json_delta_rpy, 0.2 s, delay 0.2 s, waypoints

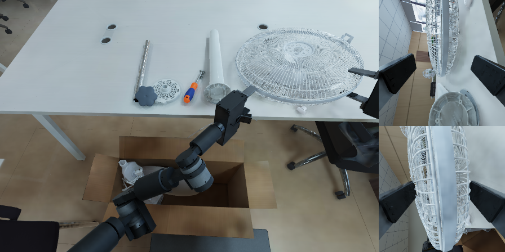R 646 -443 855, 79 49 -37, -30 -21 -93, 77. L 572 -97 837, 74 -66 -14, -19 -1 -98, 85. Camera 179 80 1331, 51 3 -86, 4 -100 -1

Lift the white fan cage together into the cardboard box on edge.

{"right": {"position": {"x": -4.2, "y": 4.6, "z": -0.8}, "rotation": {"roll": -0.2, "pitch": -1.2, "yaw": 0.5}, "grip": 0.43}, "left": {"position": {"x": -0.7, "y": 0.5, "z": -0.8}, "rotation": {"roll": 0.1, "pitch": -0.1, "yaw": 0.0}, "grip": 1.00}}
